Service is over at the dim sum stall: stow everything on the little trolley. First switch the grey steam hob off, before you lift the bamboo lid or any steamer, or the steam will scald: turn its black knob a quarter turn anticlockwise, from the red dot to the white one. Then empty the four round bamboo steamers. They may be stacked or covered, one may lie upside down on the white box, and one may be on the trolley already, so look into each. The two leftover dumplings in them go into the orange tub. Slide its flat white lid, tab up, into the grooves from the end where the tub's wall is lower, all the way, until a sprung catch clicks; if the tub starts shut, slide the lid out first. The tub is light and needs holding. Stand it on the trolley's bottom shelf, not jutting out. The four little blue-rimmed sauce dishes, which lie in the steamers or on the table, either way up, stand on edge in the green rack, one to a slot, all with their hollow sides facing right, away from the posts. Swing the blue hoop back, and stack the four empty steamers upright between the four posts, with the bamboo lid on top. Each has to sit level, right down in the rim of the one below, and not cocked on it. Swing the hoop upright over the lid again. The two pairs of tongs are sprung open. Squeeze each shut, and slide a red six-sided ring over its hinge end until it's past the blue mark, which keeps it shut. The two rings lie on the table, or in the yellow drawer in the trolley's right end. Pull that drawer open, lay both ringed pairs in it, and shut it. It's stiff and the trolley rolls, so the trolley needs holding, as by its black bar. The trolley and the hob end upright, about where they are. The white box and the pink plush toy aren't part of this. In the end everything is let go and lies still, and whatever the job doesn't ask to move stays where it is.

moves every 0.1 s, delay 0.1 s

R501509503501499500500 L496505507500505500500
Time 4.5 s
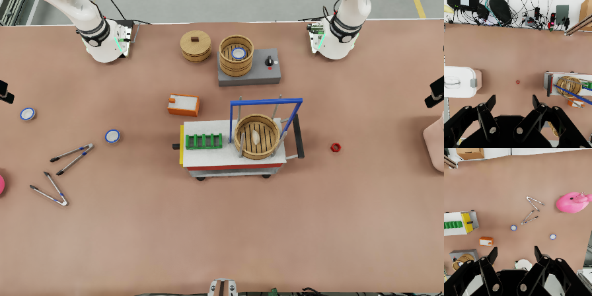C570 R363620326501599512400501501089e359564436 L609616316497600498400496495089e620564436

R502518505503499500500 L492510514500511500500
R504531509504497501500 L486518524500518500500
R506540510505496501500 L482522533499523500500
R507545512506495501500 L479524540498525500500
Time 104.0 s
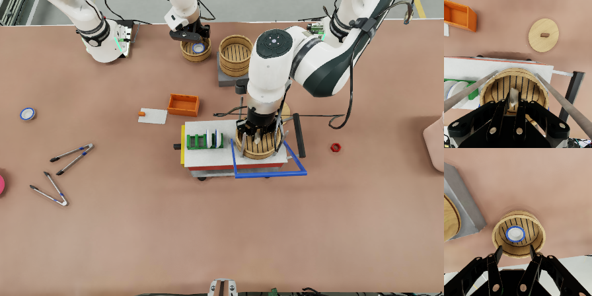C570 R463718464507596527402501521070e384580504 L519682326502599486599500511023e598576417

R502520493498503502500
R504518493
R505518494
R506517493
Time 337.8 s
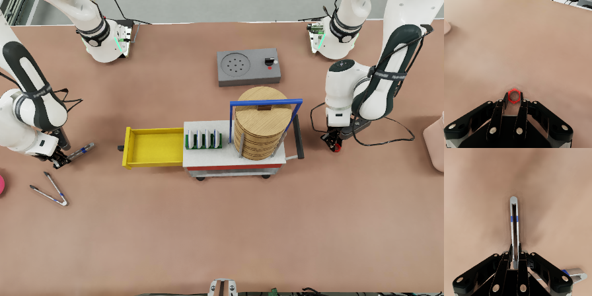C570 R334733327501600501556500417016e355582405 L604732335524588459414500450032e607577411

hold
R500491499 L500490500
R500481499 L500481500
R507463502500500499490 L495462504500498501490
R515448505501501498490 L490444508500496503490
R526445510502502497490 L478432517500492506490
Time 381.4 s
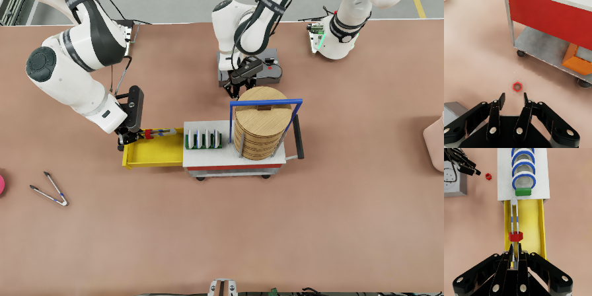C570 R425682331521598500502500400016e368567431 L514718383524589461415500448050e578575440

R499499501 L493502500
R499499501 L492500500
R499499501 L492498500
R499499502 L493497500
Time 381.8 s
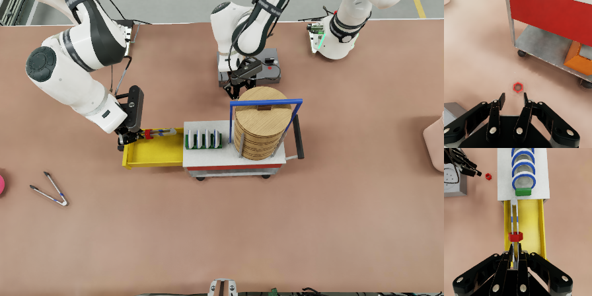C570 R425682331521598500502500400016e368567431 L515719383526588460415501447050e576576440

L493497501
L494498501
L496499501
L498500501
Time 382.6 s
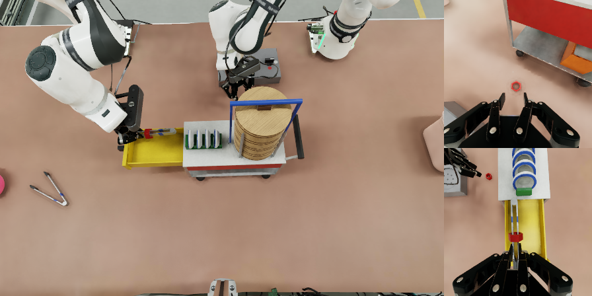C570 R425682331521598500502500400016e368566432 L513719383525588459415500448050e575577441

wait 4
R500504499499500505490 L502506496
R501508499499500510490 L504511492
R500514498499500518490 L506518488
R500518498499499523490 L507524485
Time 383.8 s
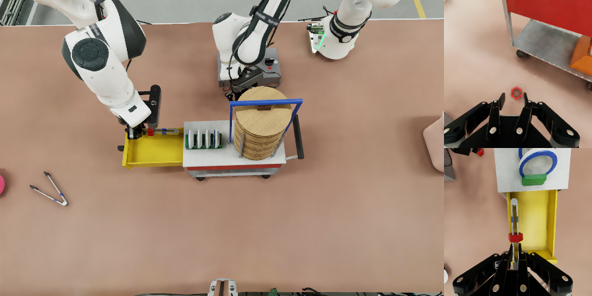C570 R425686336494600499501499400016e372568430 L517727378526587458415501448050e572580438

R515510481500498507490 L501516493
R515507482500498505490 L499509496
R510509484499499500490 L497503498
R506513485499499496490 L497501499
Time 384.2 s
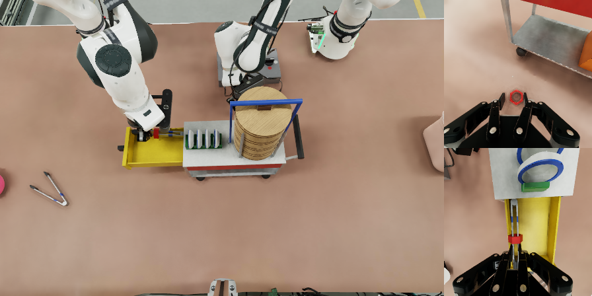C570 R429688335490599500501500400016e375570426 L518731376527587459415501448050e569583436

R503517486499499491490 L497500499
R501521489500499488490
R499519492501498491490
R497518494501497491490
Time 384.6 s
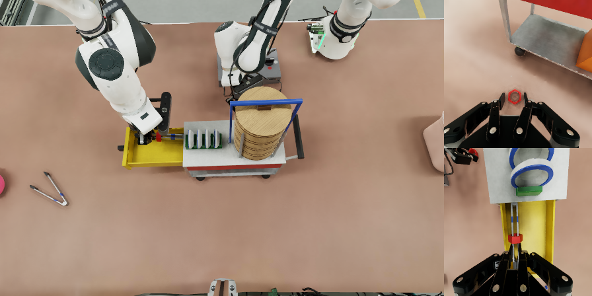C570 R431690333498600498499498400016e374570425 L517731376525587459415500448050e569583436

R500515495501497491490
R502515496501496490490 L501501502
R501515497500496490490 L501501502
R501515497500496490490 L501501502
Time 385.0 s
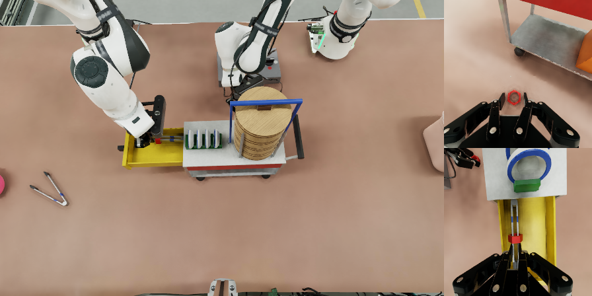C570 R430694332507600499499499400016e373570425 L517731375525588459415500448050e569583436

R501513497500497491490 L501501502
R501509498500497494490 L501501502
R502506497500497497490 L501501502
R503504498500497498490 L501500502
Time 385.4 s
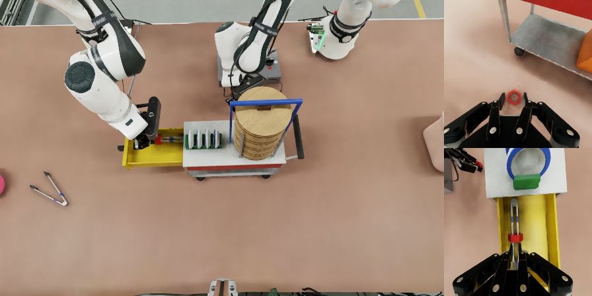C570 R429696332514599499499499400016e372570424 L517731376525588459415500448050e569583436

R504504498500497498490
R503504497500497498490
R502504497500497499490
R501504497
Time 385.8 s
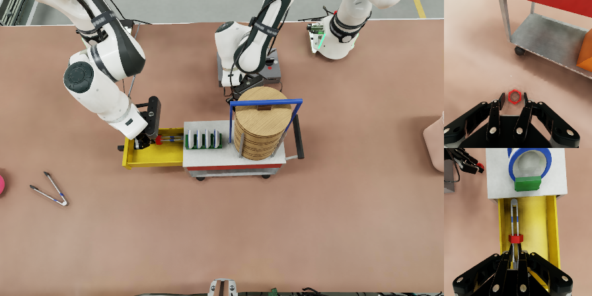C570 R430696332515599499500499400016e372570424 L517732376525588459414500448050e569583436

R501504497
R502504498
R502504498
R502504498
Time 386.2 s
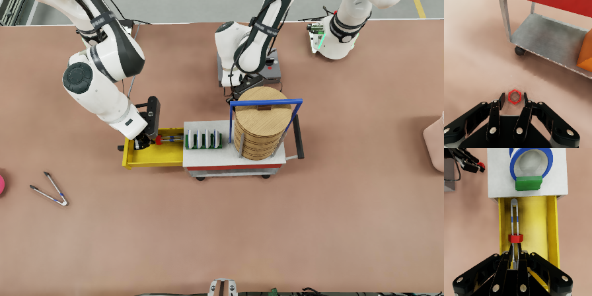C570 R430696332516599499502499400016e371570424 L517732376525588459415500448050e569583436

R502504498
R501504498
R501503498
R501503498
R500503499
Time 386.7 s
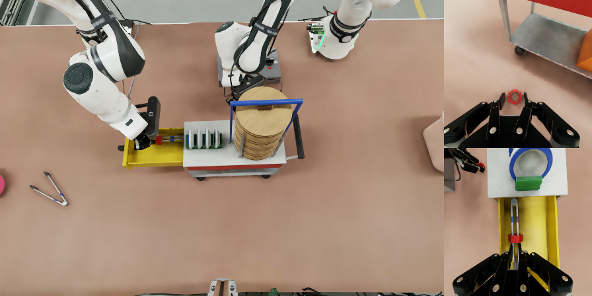C570 R430697332516599499502499400016e371571423 L517732376525588459415500448050e569583436

R500503499
R499503500
R499503501
R499503501
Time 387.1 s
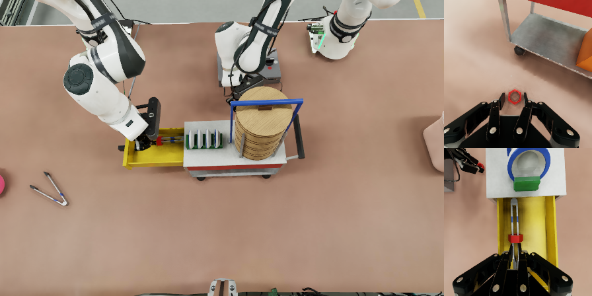C570 R430697331516599499502499400016e371571423 L517732376525588459415500448050e569583436

R499503502
R499503502500500500516 L501499500500500500460
R499503502500500500516 L501499500500500500460
R499503502500500500516 L501499500500500500460
R499502501500500500509 L501500500500500500468
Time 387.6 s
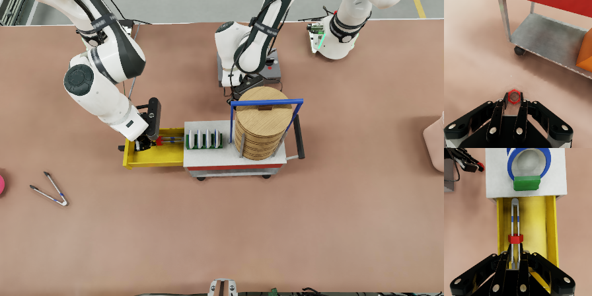C570 R430698331516599500502499400027e372571423 L517732376525588459415500448032e569583436

R498496502 L501500500500500500468
R498496502 L500500500500500500468
R498496502 L500500500
R498496502
R498496502
R498496502
R498496502
R498496502
R498496502
R498486502
R498476502
R496462502
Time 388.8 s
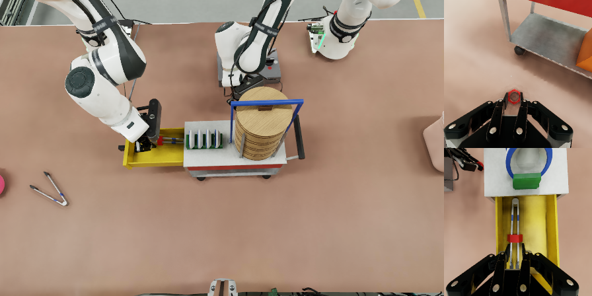C570 R430698331516599500502499400032e372571422 L517732376525588459415500448032e569583436

R495449501500501501500
R496450499
R485457493500504501500
R475467488500506501500
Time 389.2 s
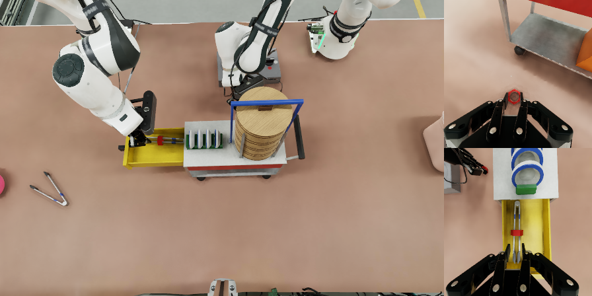C570 R428687332515599500502499400032e370568428 L517732376525588459415500448032e569583436

R464478484500509501500
R459484482501510502500
R457488482501509502500
R458491483501509502500
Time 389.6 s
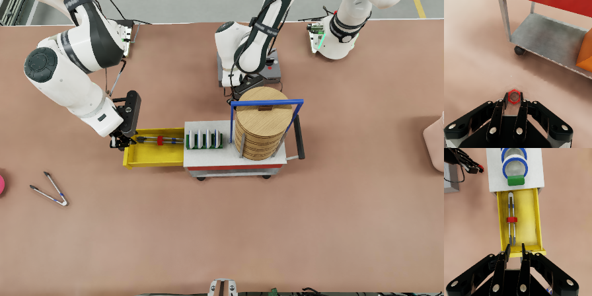C570 R418682328514599499495499400032e368567431 L517732376525588459415500448032e569583436

R458494483500507502540
R458496483500506503540
R458500483500505503540
R457504484500504503540
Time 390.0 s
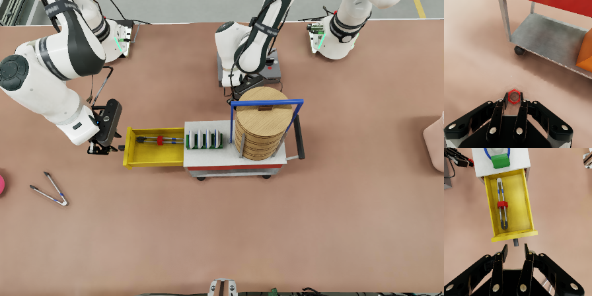C570 R404682323513599498487500401051e365567430 L517732376525588459415500448032e569583436

R457509483500503504527
R457514483501503504514
R457517482501504504500
R456518481500505504500
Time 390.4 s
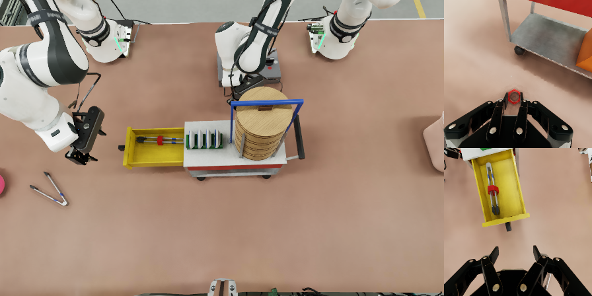C570 R391684320512599499483501402085e363567428 L517732376525588459415500448032e569583436

R456518478500506505500
R456517477500506505500
R456516476500507505500
R456515474499508505500
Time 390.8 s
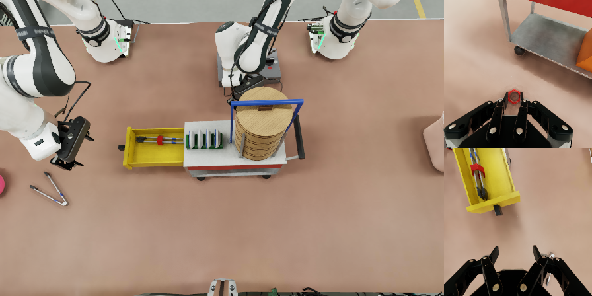C570 R378690318510599500476502403085e361569425 L517732376525588459415500448032e569583436

R455515472499509505500
R454516472500510505500
R454517472500510505500
R454517472500511505500
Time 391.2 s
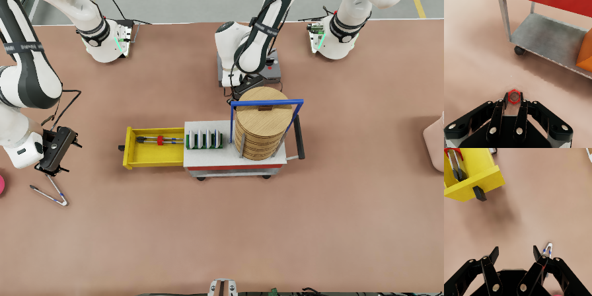C570 R365694315509600499467502406085e359571421 L517732376525588459415500448032e569583436

R455518473500511506500
R456519473501511505500
R456520474501511505500
R456521473500510505500
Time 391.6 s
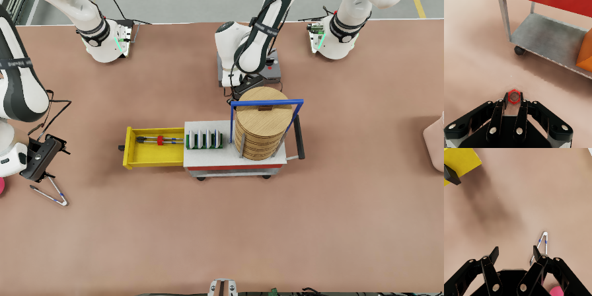C570 R352700311507600499458502409085e356574415 L517732376525588459415500448032e569583436

R456521473500510505500
R456522474500510505500
R456522474501510505500
R458521475501509505500
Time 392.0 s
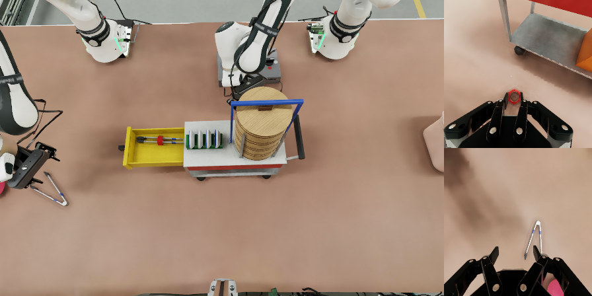C570 R339706307505600500451502413085e354578409 L517732376525588459415500448032e569583436

R469516477500507504500
R473514479500506504500e488519481
R477512480500506503500
R479510481500506503500
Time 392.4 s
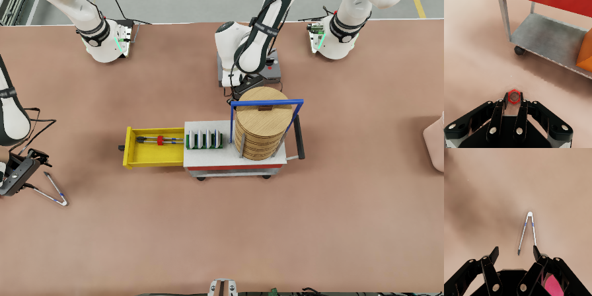C570 R330711305504600500446502416085e351582405 L517732376525588459415500448032e569583436

R479509482500505504500
R484508484500504504500
R487507485500504504500
R488506486500503504500
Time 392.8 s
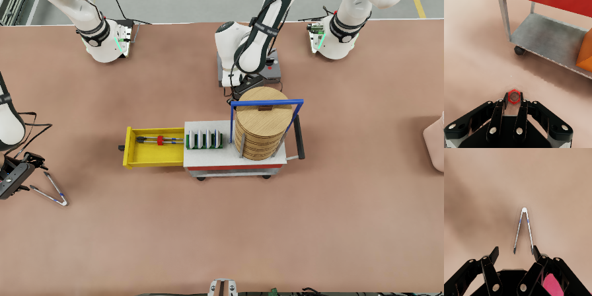C570 R325713303504600500443502418085e349584402 L517732376525588459415500448032e569583436

R487506486500503504500
R486506486500503504500
R485506486500504504500
R486506486500503504500
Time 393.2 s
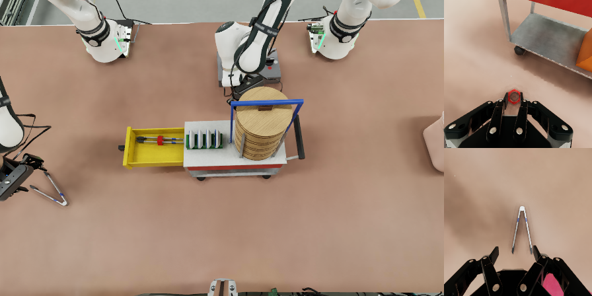C570 R323714302504600500442502418085e348586401 L517732376525588459415500448032e569583436

R489505487500503504500
R491504488500502504500
R493502488500502504500
R493502489500502504500
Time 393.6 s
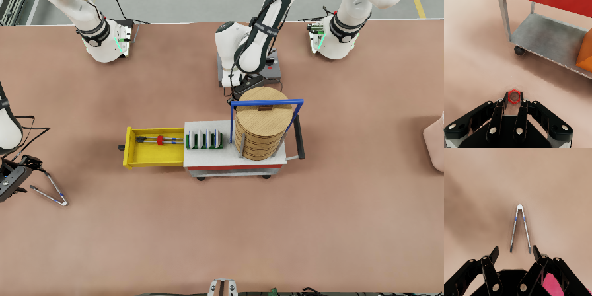C570 R322715302503600500442502419085e347587400 L517732376525588459415500448032e569583436

R493501489500502504500
R493502489500502504500
R495502490500502503500
R498502493
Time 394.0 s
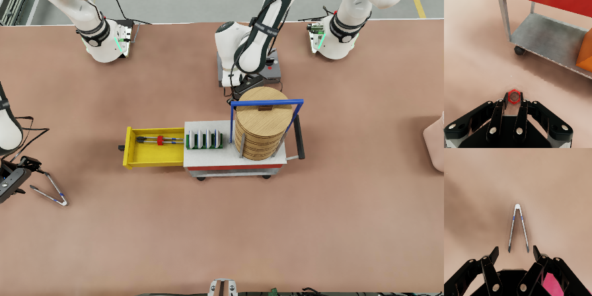C570 R321715300501600500441501419085e347587400 L517732376525588459415500448032e569583436

R500502496
hold
hold
R500498502
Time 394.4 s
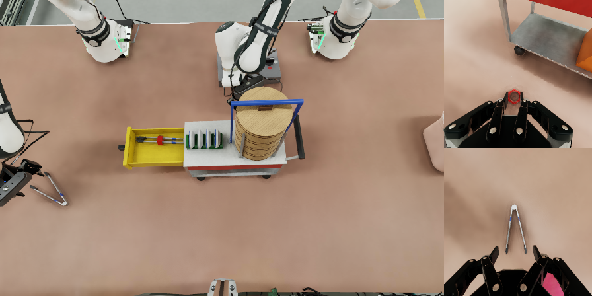C570 R320716298500600500440500420085e347589398 L517732376525588459415500448032e569583436

R500498503
R500498503
R501498503
R501498502
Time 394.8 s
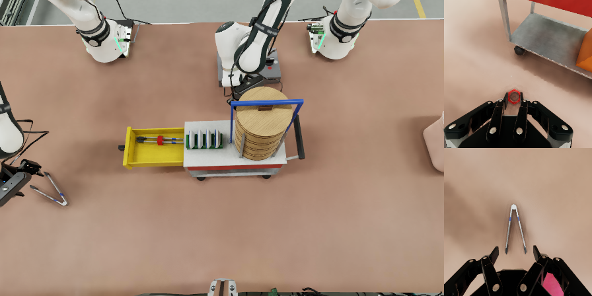C570 R320716299500600500440500420085e347589398 L517732376525588459415500448032e569583436

R501498502
R501498503
R501498503
R501506504
R501513504
R502523505
R502531505
R501528503
R500528501
R499525499
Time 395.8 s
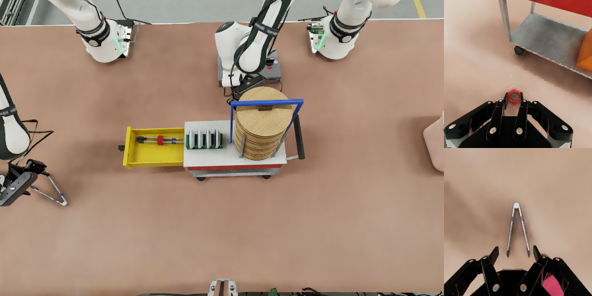C570 R321722300500600502440501420085e347591397 L517732376525588459415500448032e569583436

R499523499
R499521498
R499519498
R499517498
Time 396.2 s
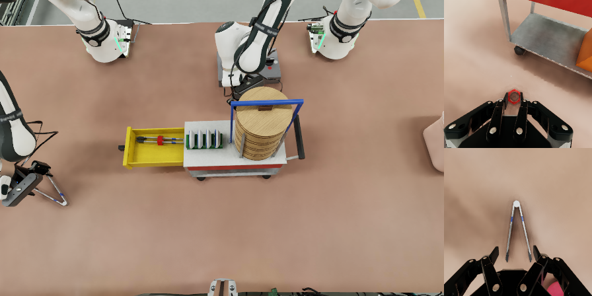C570 R321727301500600502440501420085e346593395 L517732376525588459415500448032e569583436

R499516497
R499516497
R499516497
R499513497
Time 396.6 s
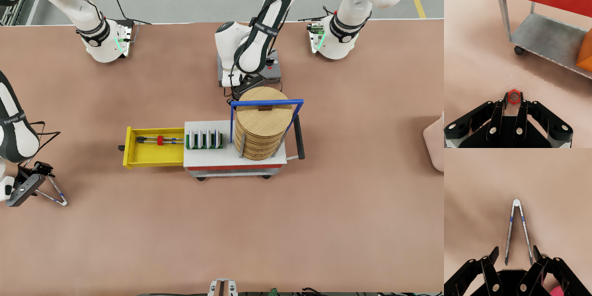C570 R321730301500600502440501420085e346594394 L517732376525588459415500448032e569583436

R499511497
R499508496
R499507496
R499507496
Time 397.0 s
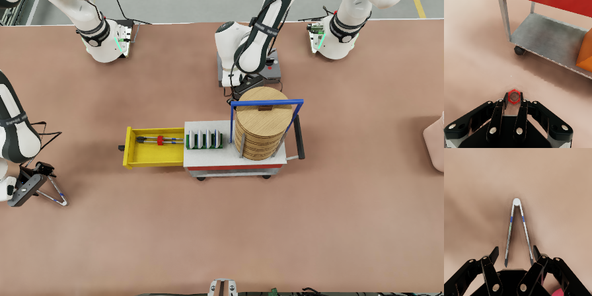C570 R321731301500600502440501420085e346595394 L517732376525588459415500448032e569583436

R499507496
R500506497
R500505498
R501503499
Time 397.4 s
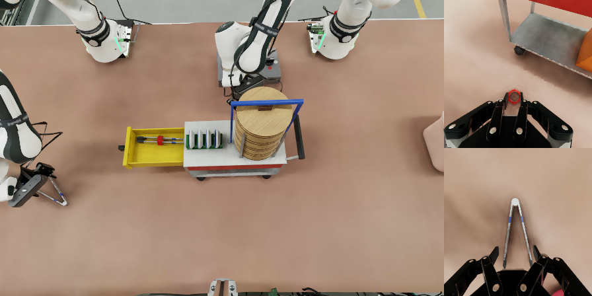C570 R320732301499600501440500420085e346595393 L517732376525588459415500448032e569583436

hold
hold
R501498499
R501498499
R501498499
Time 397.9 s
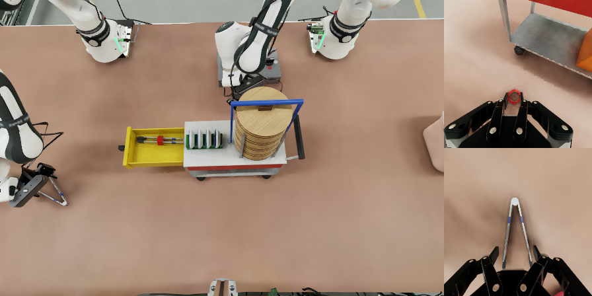C570 R320733301499600500440500420085e346596393 L517732376525588459415500448032e569583436

R501498499
hold
hold
hold
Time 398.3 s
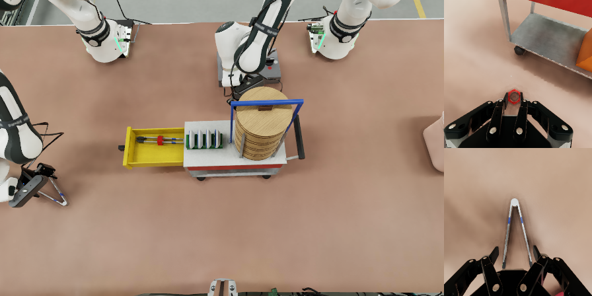C570 R321733300500600500440500420085e346596393 L517732376525588459415500448032e569583436

hold
hold
hold
R500500501501500500460
R500500501501500500460
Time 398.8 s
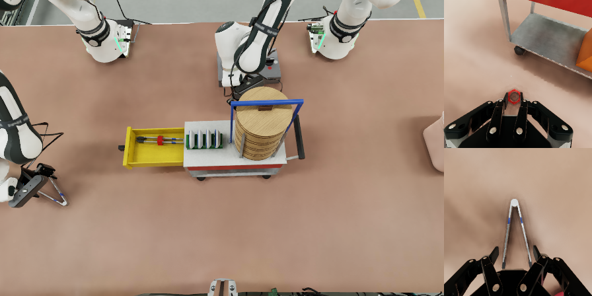C570 R321733300500600500440500420085e346596393 L517732376525588459415500448032e569583436

R500500501501500500460
R500500501501500500460
R500500501500500500460
R500500501500500500460
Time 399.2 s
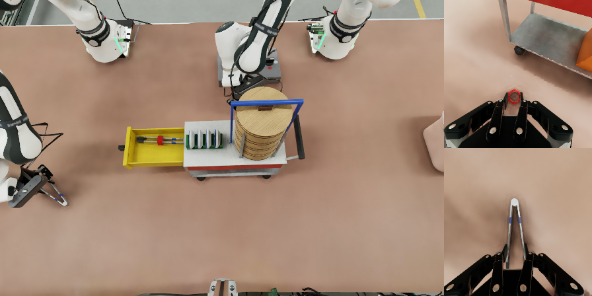C570 R321733300500600500440500420038e346596393 L517732376525588459415500448032e569583436

R500500501500500500467
R500500501500500500483
R500501501500500500484
R500501501500500500484
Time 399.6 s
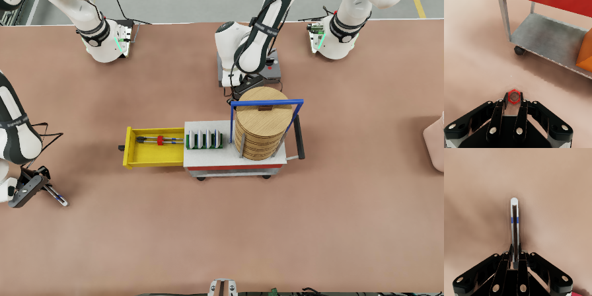C570 R321733300500600500440500420016e346596393 L517732376525588459415500448032e570583436

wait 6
R500491501 L500490500
R500482501 L500481500
R506465505500498499490 L498466501502498502490
R511450509500495498490 L496454502503496503490
R521447516500492497490 L492455505507491507490
R529451523499491496490 L489461508511488511490
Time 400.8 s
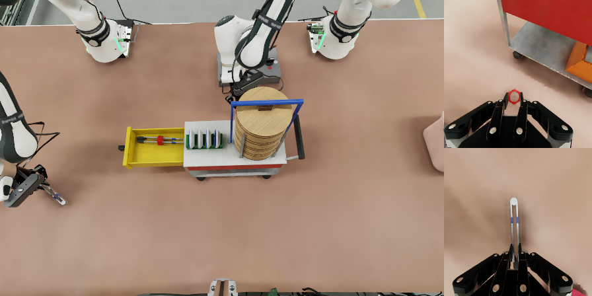C570 R322726300501600501442501418016e346593396 L515724375522589459416496446032e573579437

R535460529499489496490 L487470509513486513490
R536467533499489496490 L486477508514485514490
R536470533499488495490 L482482508514484515490
R535470533499488495490 L479483508514485516490
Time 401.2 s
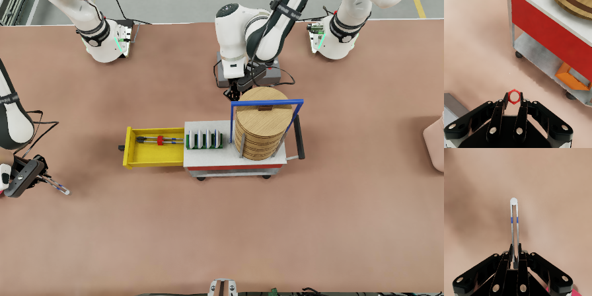C570 R332715305505600500452503412016e349584403 L510713377515595472426491433032e581574437

R533469531499489495490 L476483507513485516490
R532468531499489496490 L474481506513485516490
R532468531499489496490 L472479504513485517490
R532468531499488496490 L470477503513485517490
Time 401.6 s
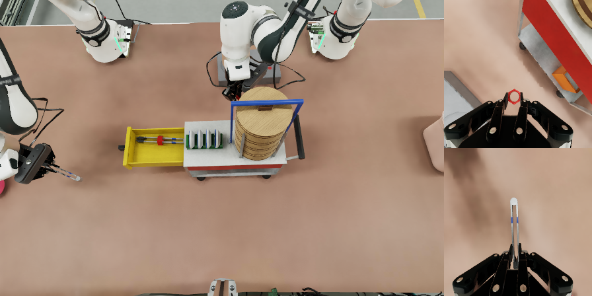C570 R342708312511599501464505407016e351577411 L504708378502599485441489420032e585572436

R532468531499488496490 L468476501513485517490
R532469530498488496490 L466476499513485517490
R531469530498489496490 L463476498513485517490
R531469530498489496490 L462476498513486518490
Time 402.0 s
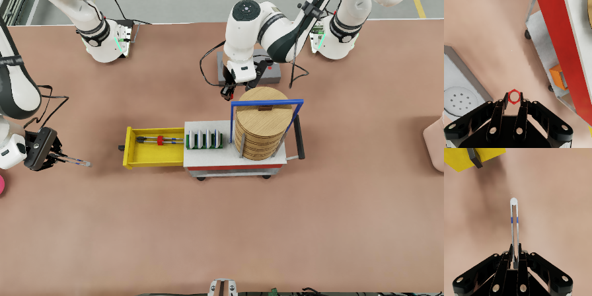C570 R353701319516599502476506403016e353572419 L497701379487599495457490410032e588571435

R531469530499489496490 L461476497512486518490
R530469529498489496490 L461476497512486518490
R530469528498489496490 L460476497512485518490
R530469528498489496490 L460475498513485518490
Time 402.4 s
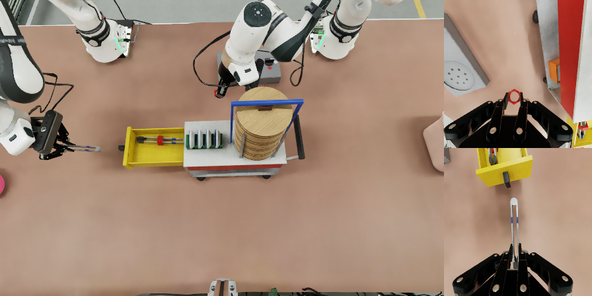C570 R363694326521598504489506401016e356567427 L487695378470595503475495403032e590571434

R531469529498489496490 L459475497513485518490
R532469529498488496490 L459475496513486518490
R532469528498488497490 L459475495512486519490
R532470528498489497490 L458475494512486519490
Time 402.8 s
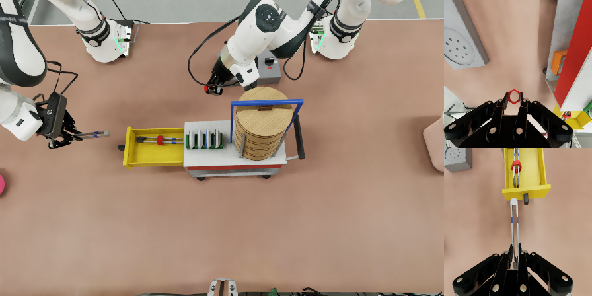C570 R373686333525597506502506400016e358565435 L478687378453588507492503400032e590571433

R532470528498489497490 L457475493512485519490
R531471528498489496490 L456474492512485519490
R530471527498489496490 L455473491512485519490
R530471527498489496490 L454473489512485519490
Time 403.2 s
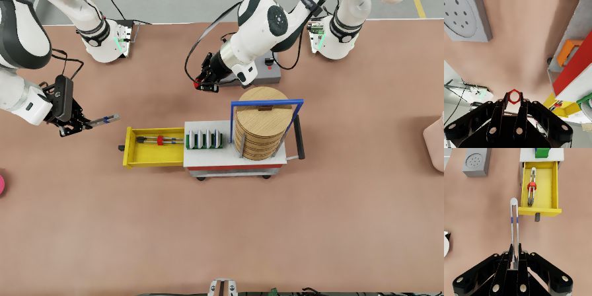C570 R383679341529595509515505401016e360563443 L470679377438578507507514401032e591571433

R530471527497489497490 L454472487512485519490
R531471527497489497490 L454471485512485519490
R532472527497490497490 L453469484512485520490
R530475526498491497490 L455469484512485519490
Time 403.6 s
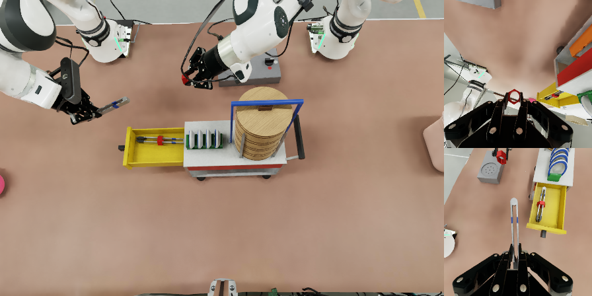C570 R394672347533594512527503404016e362562450 L460670376425566504519527406032e590572432

R521481520498494498490 L462477486509489515490
R517487516498496499490 L466480486508490513490
R515491512 L469482486507491512490
R514493511 L470482486506492512490
